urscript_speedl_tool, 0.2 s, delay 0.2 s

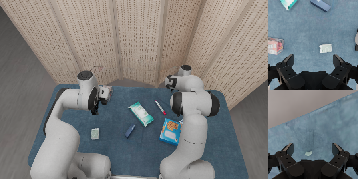R 364 1181 744, 2 100 -1, 91 -2 -42, 85. L -227 902 469, -1 100 3, -8 3 -100, 85. Camera 1217, 0 83 55, 100 0 0

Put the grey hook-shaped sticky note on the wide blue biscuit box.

speedl(in_tool([0.000, 0.000, 0.000, 0.00, 0.00, 0.00]), a=5) # right
rq_move(0) # right
speedl(in_tool([0.000, 0.000, 0.000, 0.00, 0.00, 0.00]), a=5) # left
rq_move(0) # left
